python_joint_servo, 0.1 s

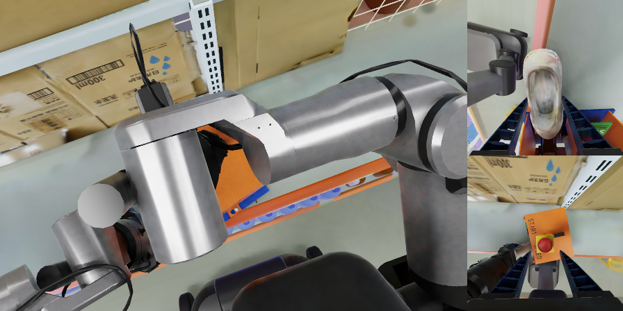R joints -127 -35 66 -89 -104 100 -7, 326 48 265, 26 1 -97, 9 -100 1, 59. L joints -95 85 -90 -142 -91 -63 87, 245 182 32, 3 -7 -100, 97 26 1, 64. Camera 205 11 846, 18 -6 -98, -33 -94 0
right.servo_j([-2.209, -0.606, 1.144, -1.554, -1.815, 1.751, -0.114])
right.gripper.move(0.059)
left.servo_j([-1.657, 1.486, -1.578, -2.476, -1.583, -1.107, 1.522])
left.gripper.move(0.064)

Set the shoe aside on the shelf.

right.gripper.move(0.060)
left.servo_j([-1.645, 1.479, -1.588, -2.476, -1.605, -1.098, 1.511])
left.gripper.move(0.023)
